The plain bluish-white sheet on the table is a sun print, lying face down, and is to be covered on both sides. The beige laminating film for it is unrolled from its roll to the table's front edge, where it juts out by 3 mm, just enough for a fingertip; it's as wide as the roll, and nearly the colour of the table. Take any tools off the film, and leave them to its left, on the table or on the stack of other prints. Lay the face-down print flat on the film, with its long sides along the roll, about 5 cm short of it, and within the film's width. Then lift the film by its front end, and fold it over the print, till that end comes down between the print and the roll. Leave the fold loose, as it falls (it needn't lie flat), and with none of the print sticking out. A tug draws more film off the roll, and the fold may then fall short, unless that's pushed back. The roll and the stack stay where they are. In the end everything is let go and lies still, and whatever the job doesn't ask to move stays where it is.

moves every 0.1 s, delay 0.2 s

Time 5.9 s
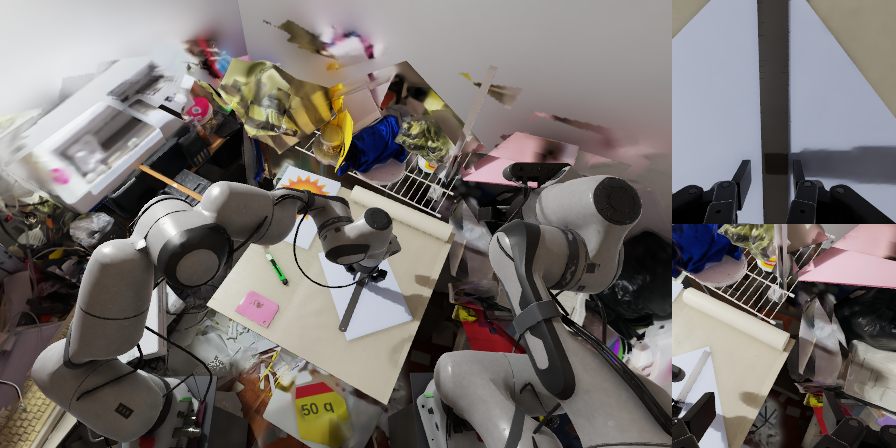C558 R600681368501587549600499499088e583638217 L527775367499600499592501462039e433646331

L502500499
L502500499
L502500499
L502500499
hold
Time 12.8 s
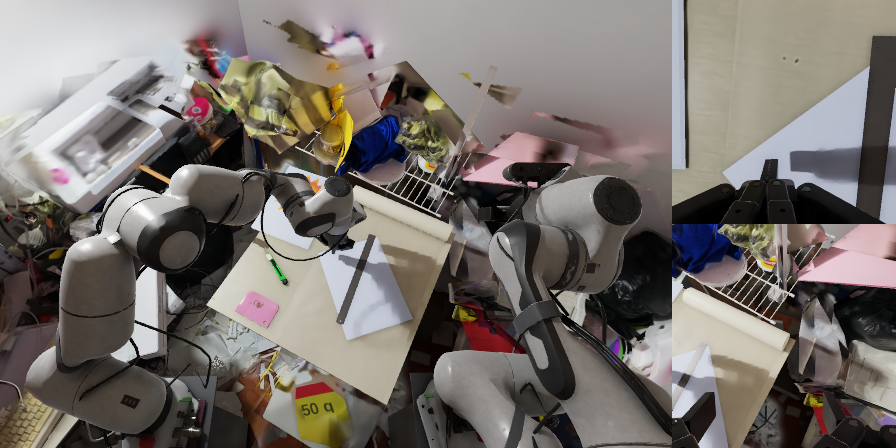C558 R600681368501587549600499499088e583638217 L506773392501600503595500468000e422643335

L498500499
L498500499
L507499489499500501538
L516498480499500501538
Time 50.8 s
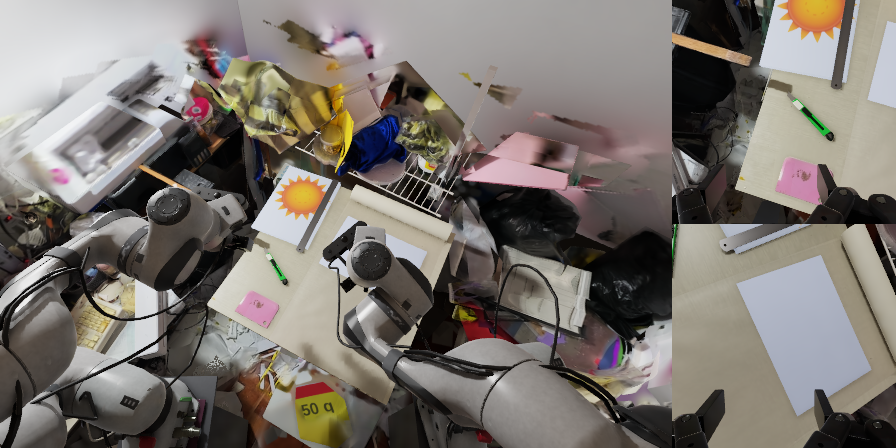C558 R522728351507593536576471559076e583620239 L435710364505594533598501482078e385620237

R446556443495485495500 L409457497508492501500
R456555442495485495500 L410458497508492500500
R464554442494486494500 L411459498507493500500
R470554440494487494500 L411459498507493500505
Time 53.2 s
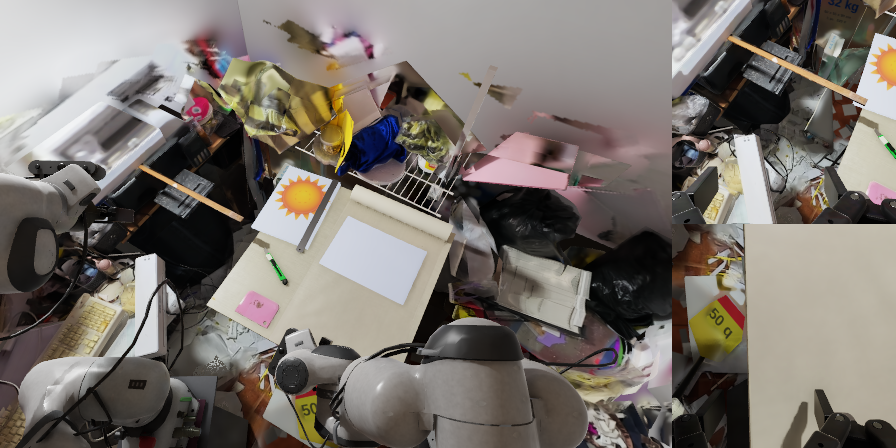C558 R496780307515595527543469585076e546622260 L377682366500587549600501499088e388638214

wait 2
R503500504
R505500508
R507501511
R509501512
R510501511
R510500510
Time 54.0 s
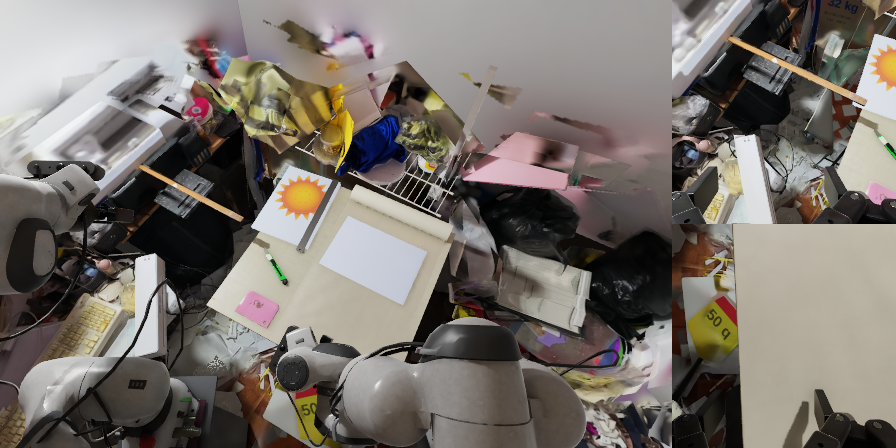C558 R497781309515595527544469584076e545622260 L377682365500587549600501499088e388639214

R509500508 L500502500
R508499508
R507497507
R507495507
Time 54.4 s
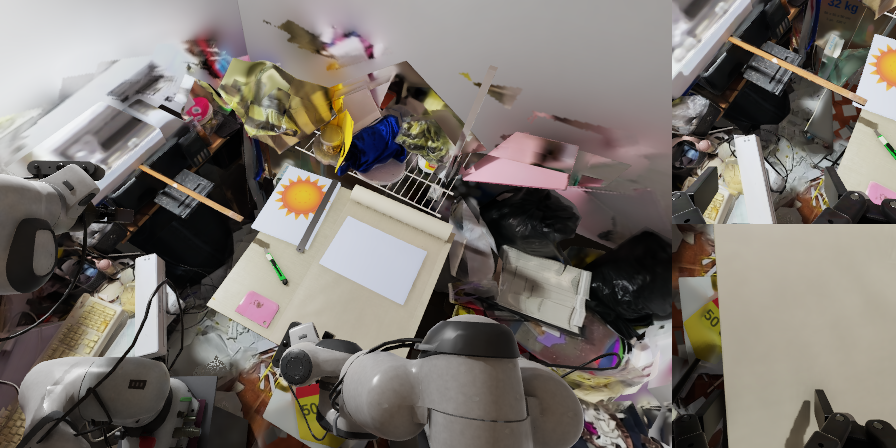C558 R498781311515595527544469584076e545622261 L377682365500587549600501499088e388639214

R507492507
R507488507
R508483508503499498500
R508479508506500497500
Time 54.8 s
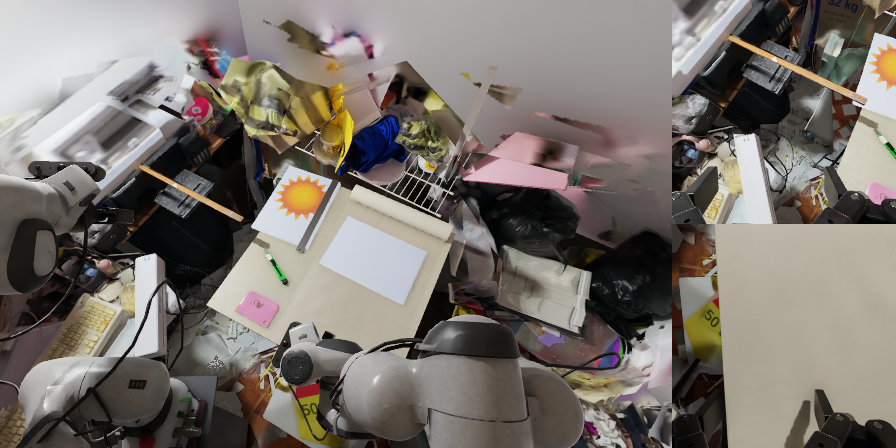C558 R498781311514595528544469584076e545622261 L377682365500587549600501499088e388639214

R509476509513501493500
R510474510519502490500
R511474512525502487500
R511475514529501485500
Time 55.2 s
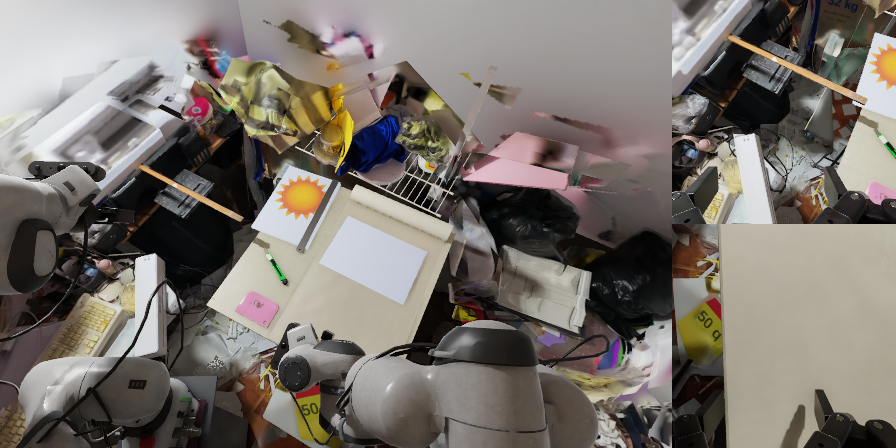C558 R498776311516593533541464583076e549621258 L377682365500587549600501499088e388639214

R510475517532500485500
R508474520534500485500
R507479521527500489500e499535444
R506484521519501492500e499527461
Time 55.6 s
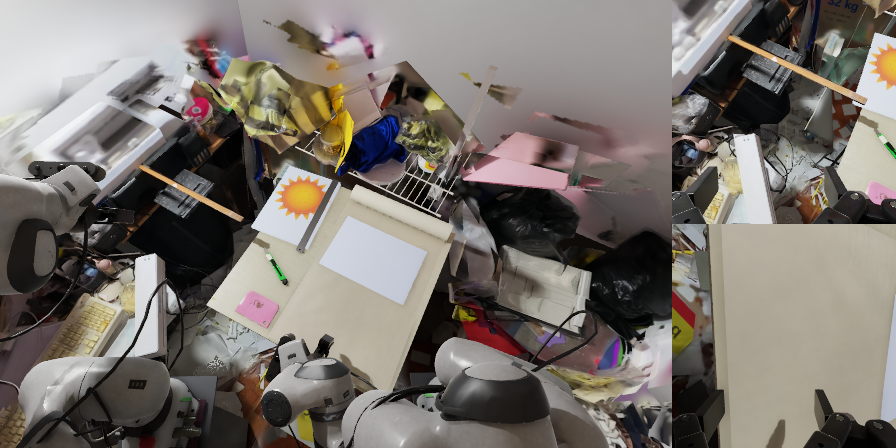C558 R499771310527582550536443574076e551625246 L377682365500587549600501499088e388639214

R504487518508501498481
R502488510499502502481
R501488503492502505465
R501489498487501506475
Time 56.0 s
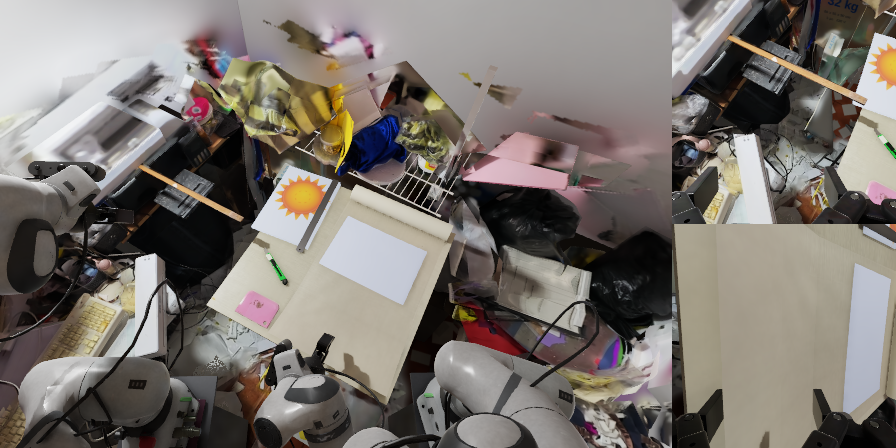C558 R501768315532571563531429564069e551632235 L377682365500587549600501499088e388639214

R505493493483501506465
R508495489481500506474
R510498488485500504463
R511501488489500502473
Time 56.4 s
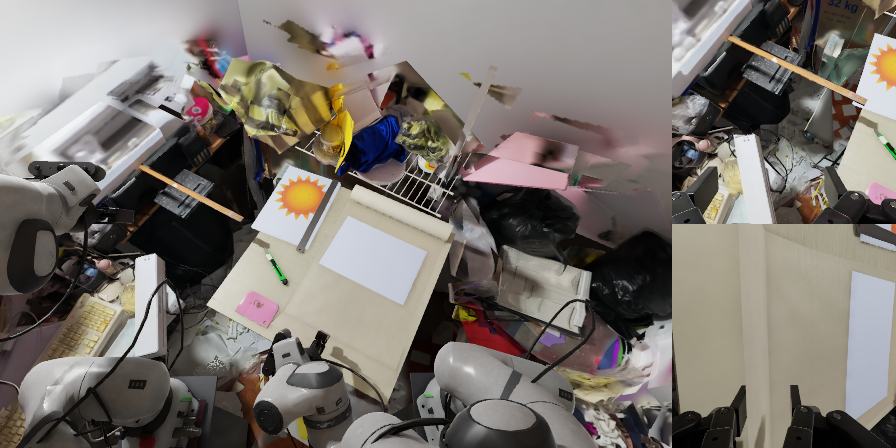C558 R498764317527577558536436568032e552628239 L377682365500587549600501499088e388639214

R511502489493499500482
R510502492496499500491
R509501494497499499500
R509501494498499499500
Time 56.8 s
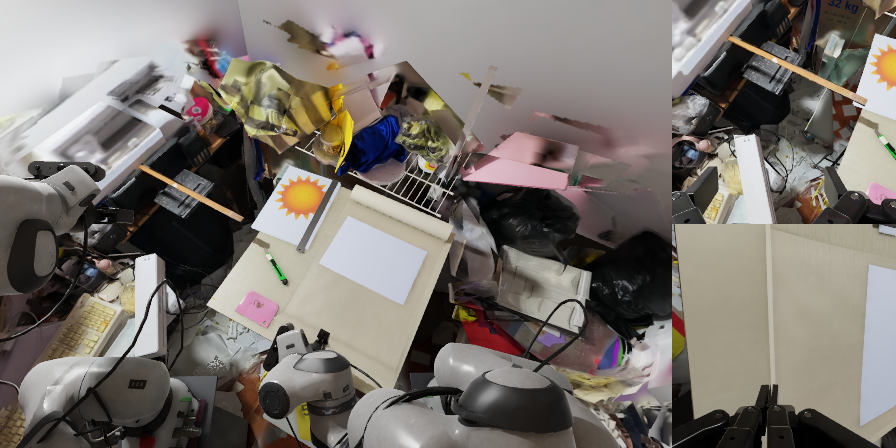C558 R498764316525583550539444573003e555623246 L377682365500587549600501499088e388639214

R509502494
R509502494
R509503495
R510503495
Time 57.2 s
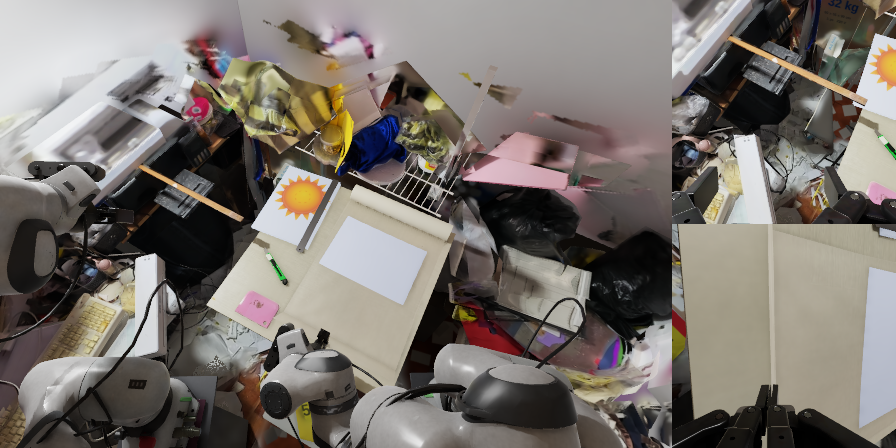C558 R498763315524583550538444574003e556622246 L377682365500587549600501499088e388639214

R510504495
R510504495
R510504495
R510504495
R510504496
R510504496
R510504496
R510504496
R510503496
R512494500493501500497
R515484505487502503497
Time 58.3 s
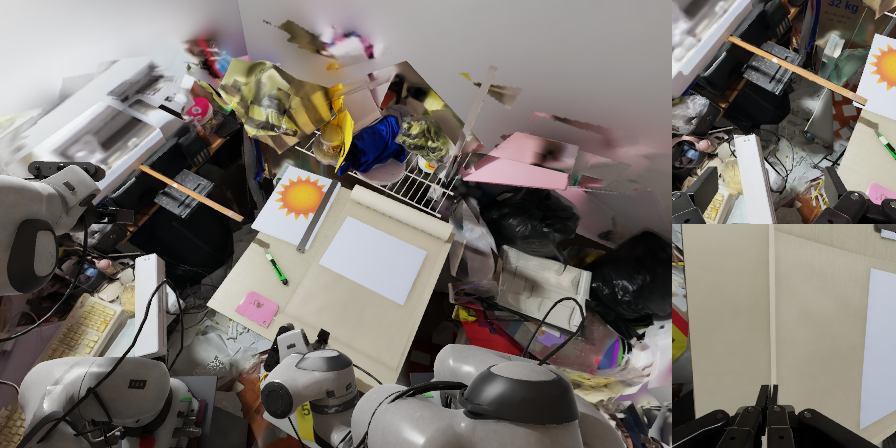C558 R498763315523584550538445574003e557621248 L377682365500587549600501499088e388639214

R518476510482502505497
R519473513478502506497
R521472516476502507497
R522470518475501508497
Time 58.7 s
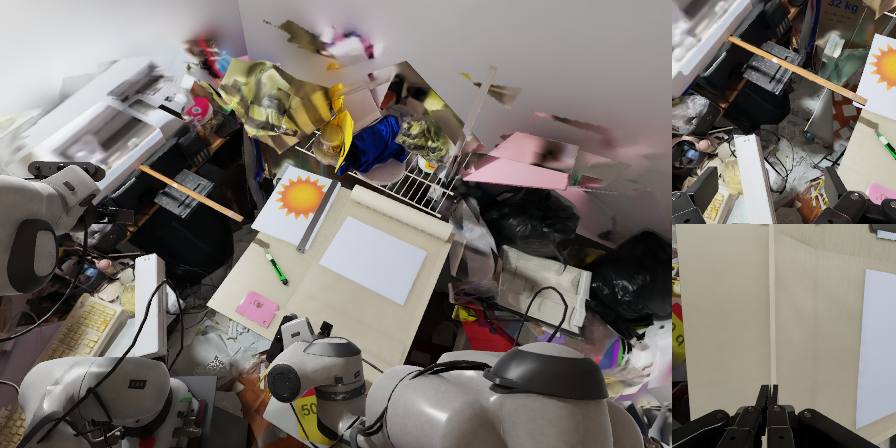C558 R499757318520588543540453578003e564617253 L377682365500587549600501499088e388639214

R523466522475501509497
R524463525477500509497
R527458530479500509497
R528453533479500509497
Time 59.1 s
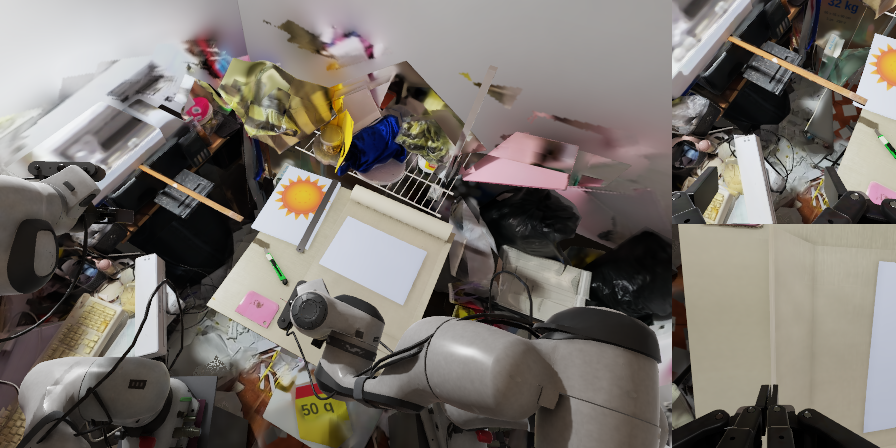C558 R503749325510598519545479587003e575612262 L377682365500587549600501499088e388639214

R530450537478500510497
R532449539477500510497
R534452544476499510497
R537455549476499510497
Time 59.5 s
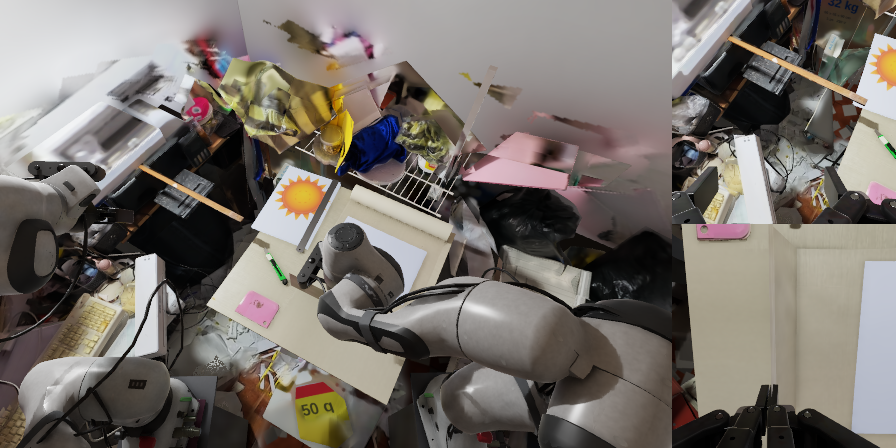C558 R510738338499600498546502589003e581611266 L377682365500587549600501499088e388639214

R540464554476499509497
R542470558476499509497
R543479560476499508497
R544485561476498508497
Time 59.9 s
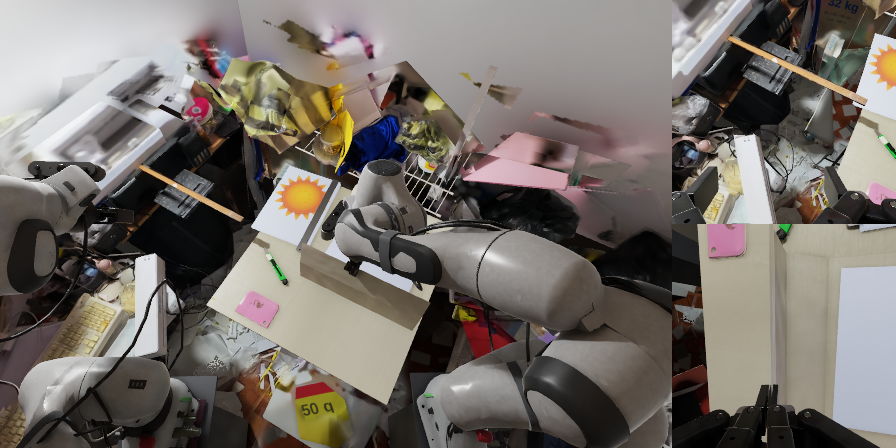C558 R518726354487597479544524586003e582610276 L377682365500587549600501499088e388639214

R545493564477498507497
R547499567478498507497
R545508562482498506536
R543515558486498505536
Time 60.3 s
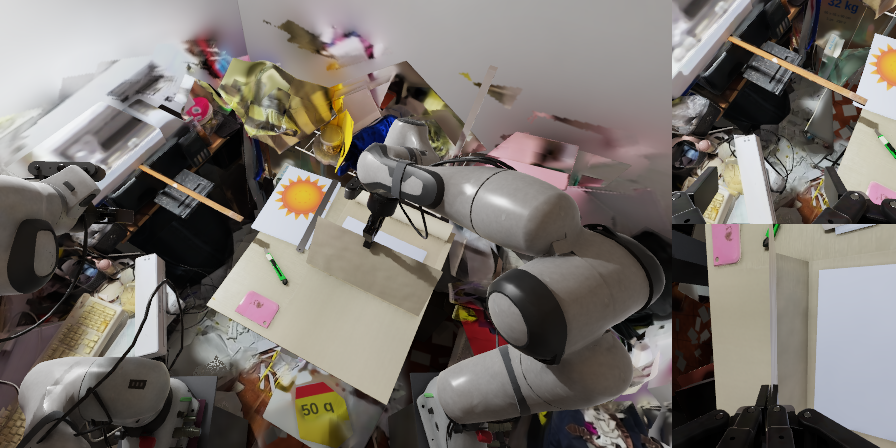C558 R528724373479590461541544580003e578612297 L377682365500587549600501499088e388639214

R538523551491498502540
R524522549496498502540e496531553
R514521547499498502539e494528543
R510519545501498501530
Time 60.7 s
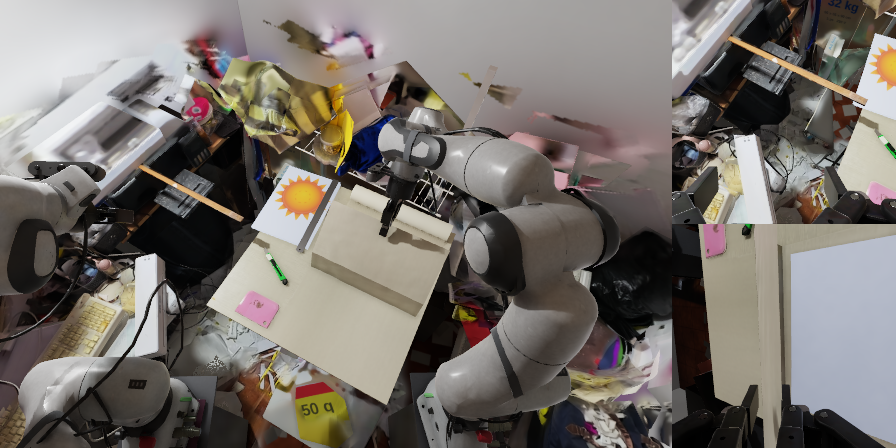C558 R541734387475582449539557572027e578620319 L377682365500587549600501499088e388639214

R508520542503498501524
R508522541504498501516
R508523539504499500507
R508523537505499500500
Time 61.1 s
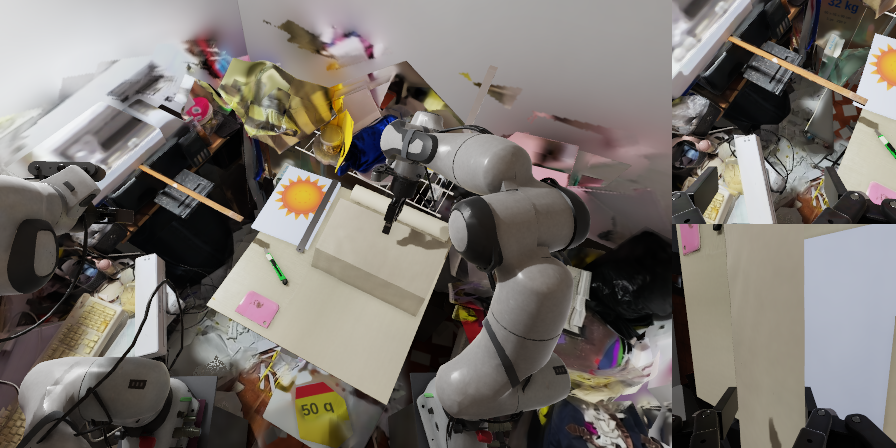C558 R546746396476581447539558571061e577628331 L377682365500587549600501499088e388639214

R507521535505499500500
R506520533505499501500
R504517529505499501500
R503515527505500501500
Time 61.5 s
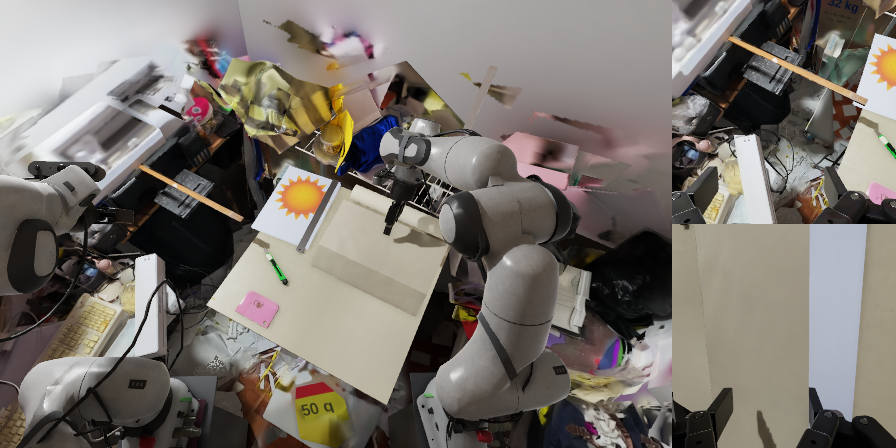C558 R549757402477582448539557572064e576635338 L377682365500587549600501499088e388639214

R503514525505500501500
R502513525505500501500
R501504523504500501500
R500495521504500501500
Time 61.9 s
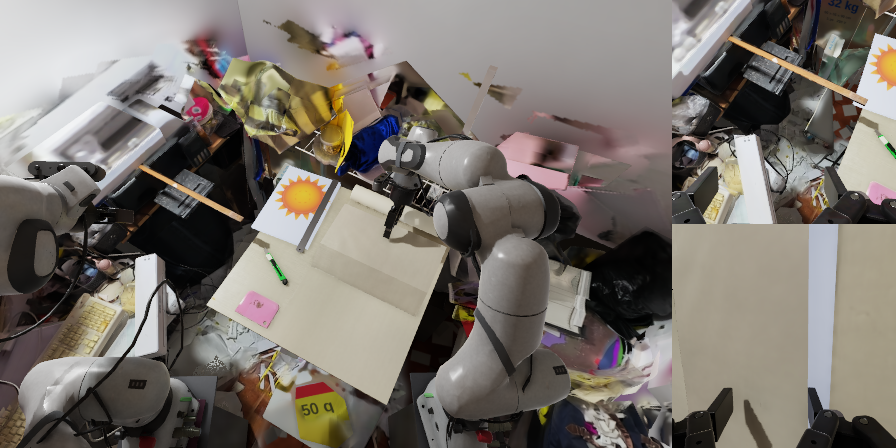C558 R550767405478583449539556573064e576640343 L377682365500587549600501499088e388639214

R500488520504500501500
R500484519504500502500
R500482518504500502500
R499483517504500502500
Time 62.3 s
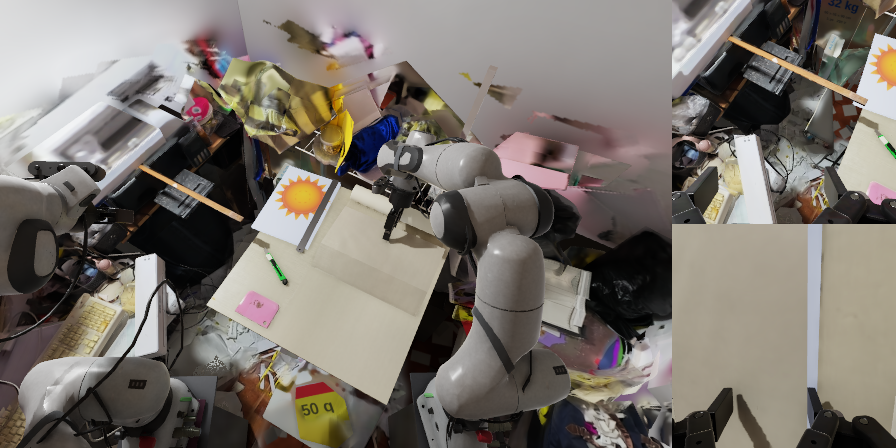C558 R550771406478583449540555573064e575643345 L377682365500587549600501499088e388639214

R500484514503500501500
R500487507
R500491501
R500494496
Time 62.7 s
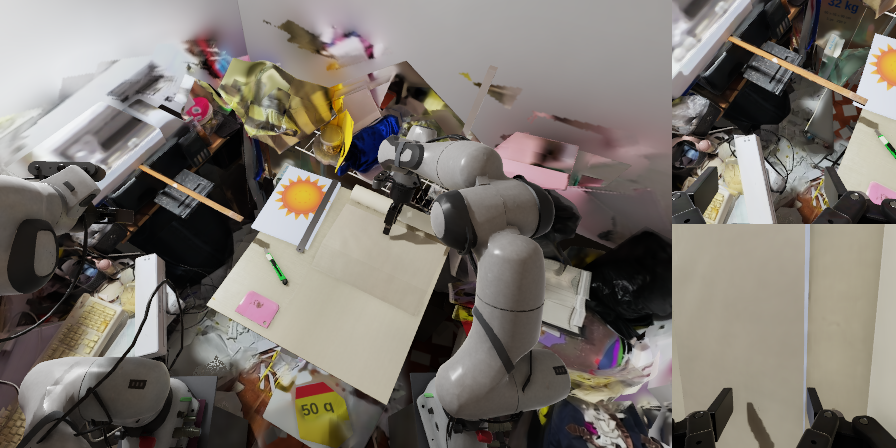C558 R550769410478585452539553575064e576643345 L377682365500587549600501499088e388639214

R500497495
R499499495
R499500496
R499500497
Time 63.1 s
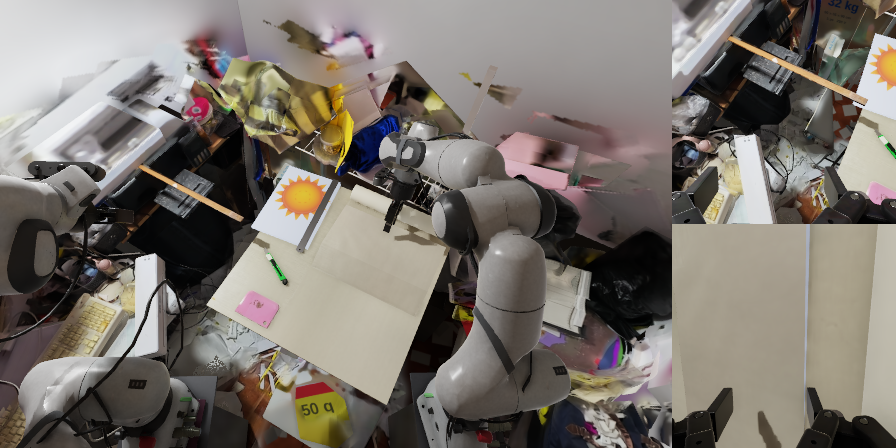C558 R551767411477585452539553575064e576643344 L377682365500587549600501499088e388639214

R500500498
R500500498
hold
hold
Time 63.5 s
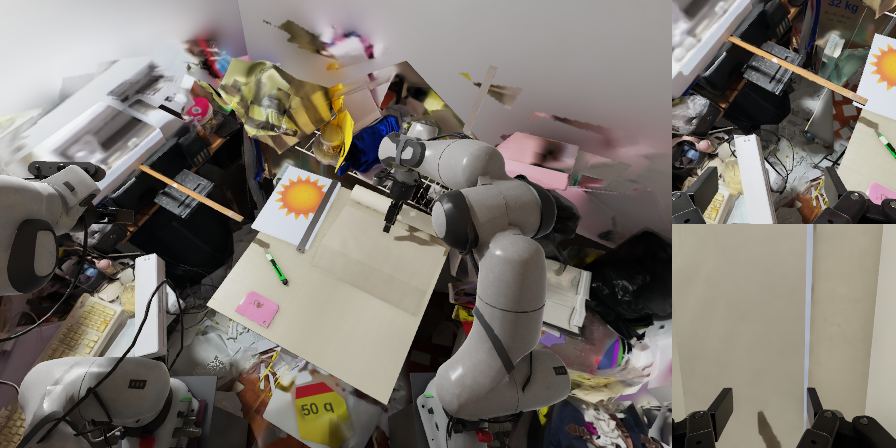C558 R550767410478585452539553575064e576642344 L377682365500587549600501499088e388639214

hold
hold
hold
hold
R500491506
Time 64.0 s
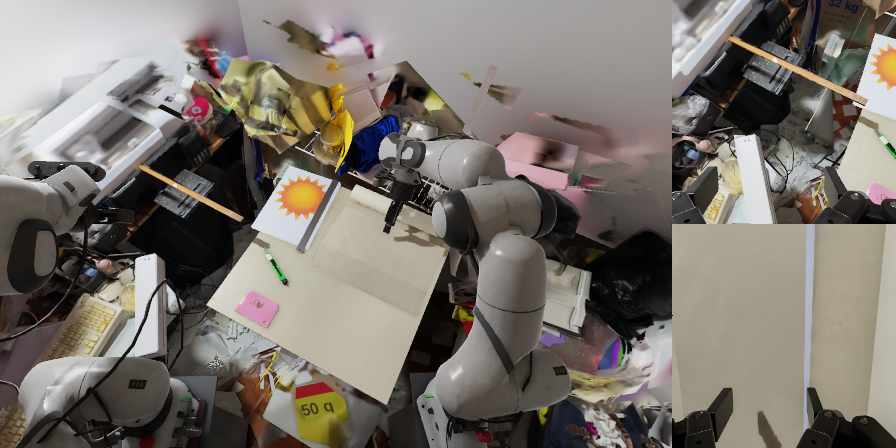C558 R550767410477584451539554575064e576642344 L377682365500587549600501499088e388639214

R500482512
R500474515
R500468518
R503457511504501498508
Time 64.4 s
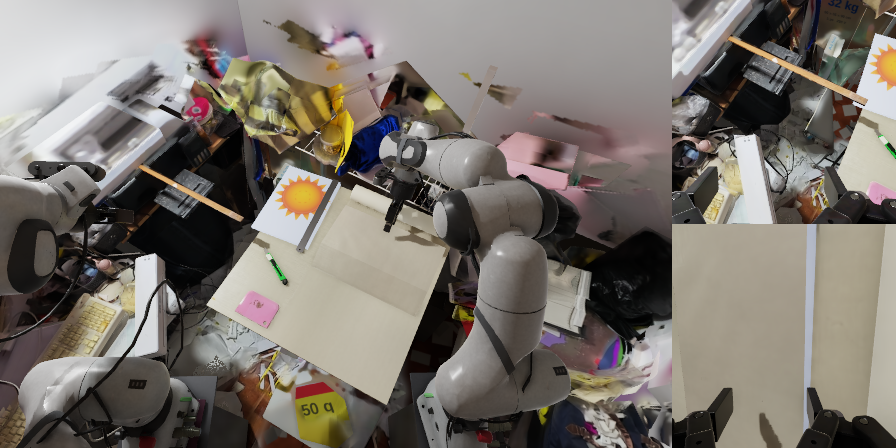C558 R550765410477585452538553575064e576641343 L377682365500587549600501499088e388639214

R506449503508501496508
R508440492512501494514
R510435482514502493508
R510434476516502493515
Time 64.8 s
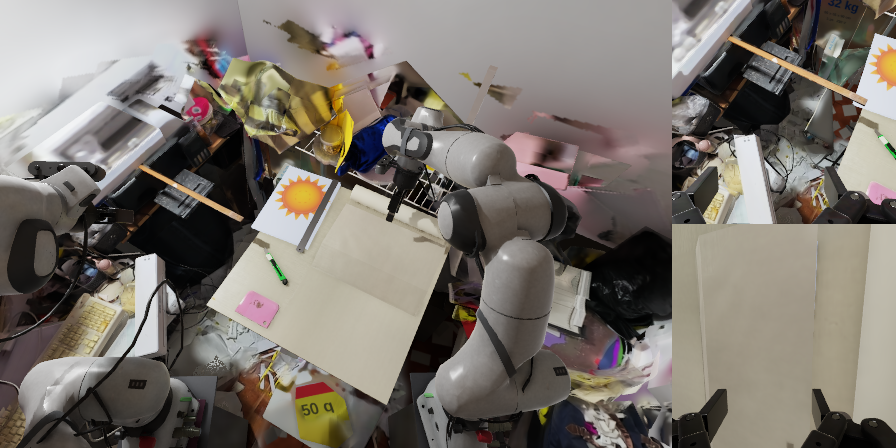C558 R552753414479587456538549578073e577636339 L377682365500587549600501499088e388639214

R510435473516502493508
R507456478512502495507
R504477486508503497500
R502495494504503498500
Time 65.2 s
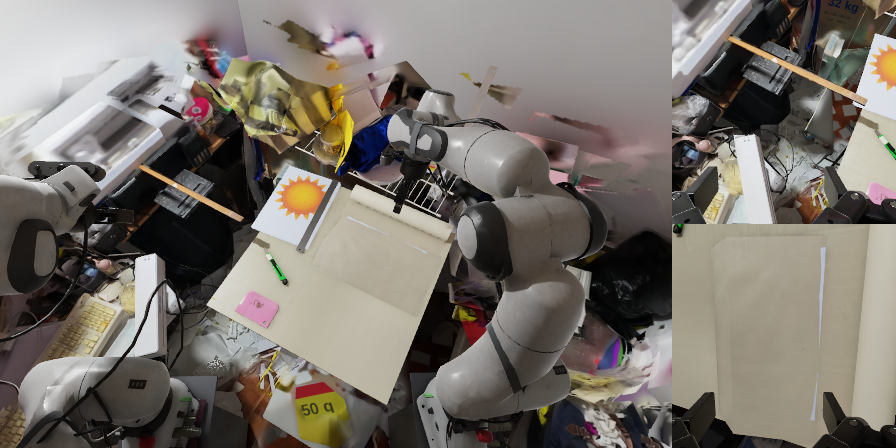C558 R554733409484593468541536584088e579622323 L377682365500587549600501499088e388639214

R502506500502502499500
R501509505
R500507507
R499504507
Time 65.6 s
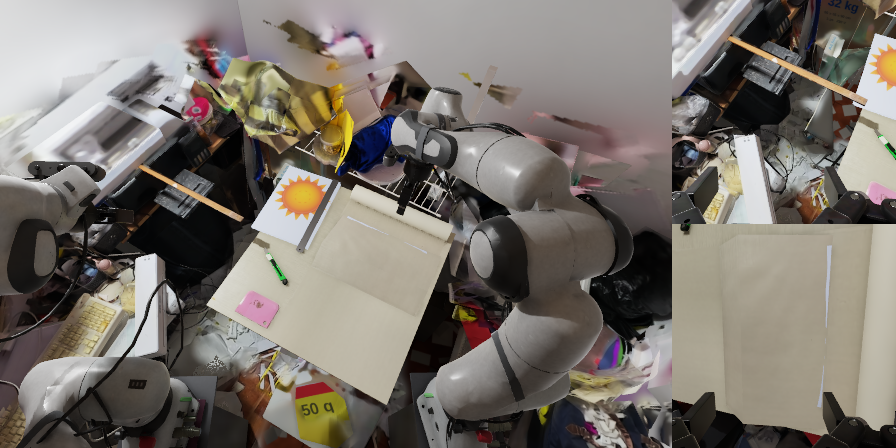C558 R555728405485595472542532585088e580617314 L377682365500587549600501499088e388639214

R498502506
R498501505
R498500504
R499500504
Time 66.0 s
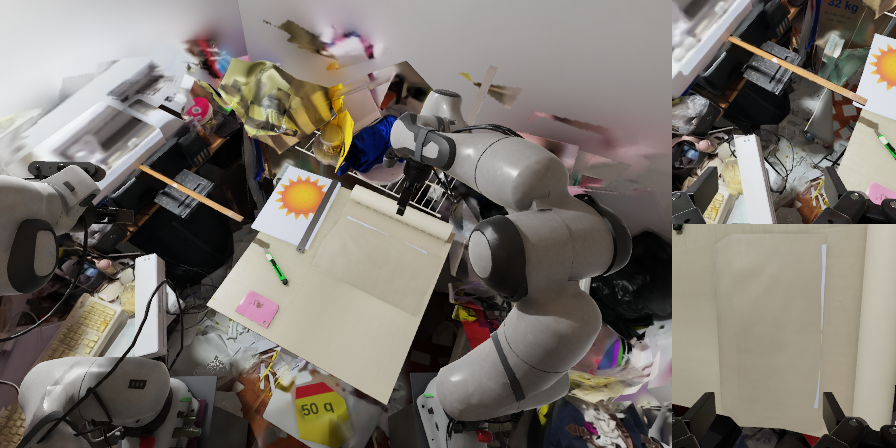C558 R556729405486595473543531585088e579617314 L377682365500587549600501499088e388639214

R499499504
R499499503
R499498502
hold
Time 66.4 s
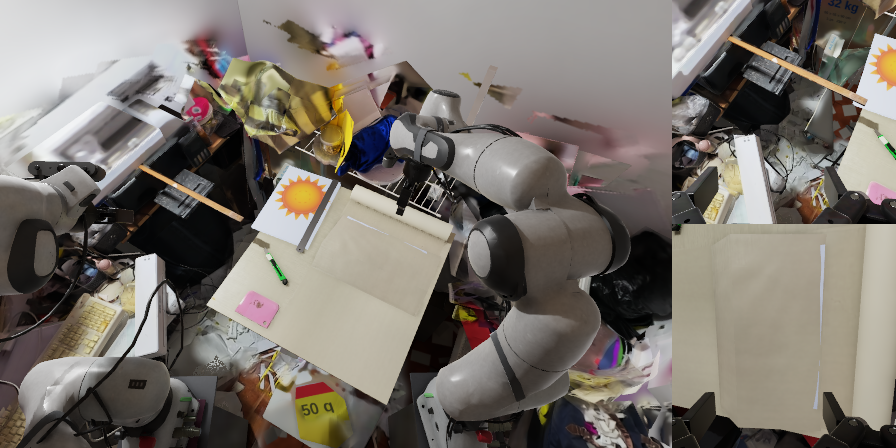C558 R556730406486595473543530585088e579618315 L377682365500587549600501499088e388639214

hold
hold
hold
R499500498
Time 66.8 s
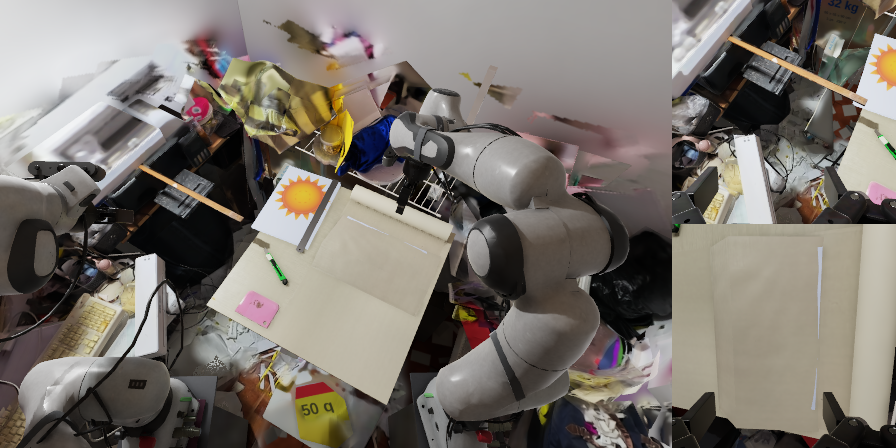C558 R555729407486595473543530585088e579618315 L377682365500587549600501499088e388639214

R499500498
hold
hold
hold
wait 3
